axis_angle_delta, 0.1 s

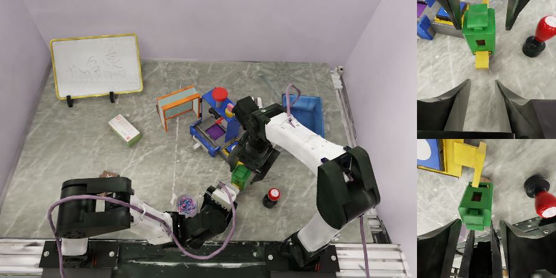R 222 -148 93, 3 0 -100, -56 -83 -2, 61. L 154 -97 49, 77 -54 -32, -58 -82 0, 38. Camera -175 -14 938, 52 -3 -86, 1 -100 4

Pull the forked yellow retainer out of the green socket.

right position: 0.5 -0.2 -3.0; rotation: -0.98 0.18 0.00 1.4; gripper: 6.2
left position: 1.7 -1.5 -0.2; rotation: 0.46 -0.70 0.54 0.4; gripper: 3.8
